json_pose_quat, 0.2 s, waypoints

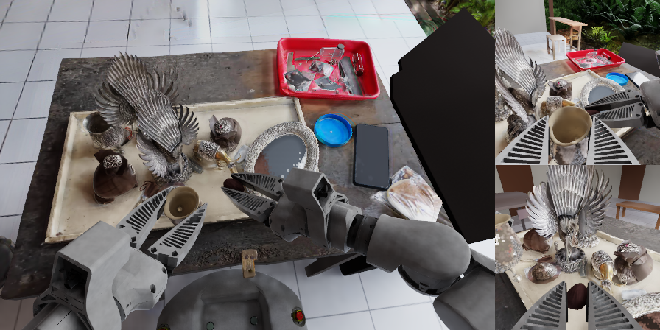R 405 -21 76, 56 70 -44, 77 -63 -1, 27. L 346 64 150, 76 -45 -46, -51 -86 0, 54. Base. Camera 183 1 568, 47 -10 -87, -11 -99 5
{"right": {"position": [0.405, -0.021, 0.076], "rotation": [0.231, -0.769, -0.360, -0.475], "gripper": 0.027}, "left": {"position": [0.346, 0.064, 0.150], "rotation": [0.137, 0.825, -0.227, 0.499], "gripper": 0.054}, "base": [0.000, 0.000, 0.000]}

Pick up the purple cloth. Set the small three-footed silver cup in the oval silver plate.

{"right": {"position": [0.423, 0.009, 0.041], "rotation": [0.166, -0.832, -0.353, -0.395], "gripper": 0.023}, "left": {"position": [0.335, 0.068, 0.146], "gripper": 0.036}, "base": [0.000, 0.000, 0.001]}
